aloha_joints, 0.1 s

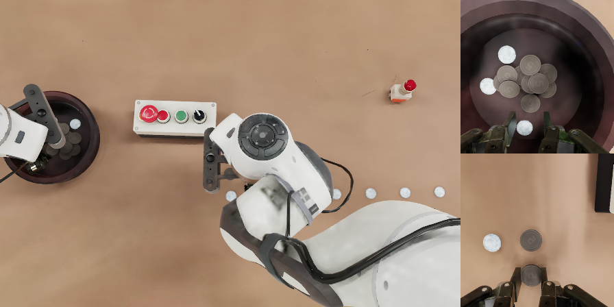R joints 46 22 -4 -132 4 152 -51, 387 -172 21, 0 -1 -100, 100 2 0, 28. L joints -13 13 -17 -139 12 150 22, 424 281 54, -1 2 -100, -87 -49 0, 38. Camera 267 -113 892, 18 -2 -98, 2 -100 2
[-0.230, 0.231, -0.304, -2.433, 0.208, 2.613, 0.377, 0.43, 0.804, 0.375, -0.065, -2.298, 0.065, 2.656, -0.888, 0.32]

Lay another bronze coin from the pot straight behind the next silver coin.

[-0.232, 0.281, -0.297, -2.422, 0.241, 2.663, 0.379, 0.43, 0.798, 0.386, -0.058, -2.292, 0.070, 2.661, -0.898, 0.00]
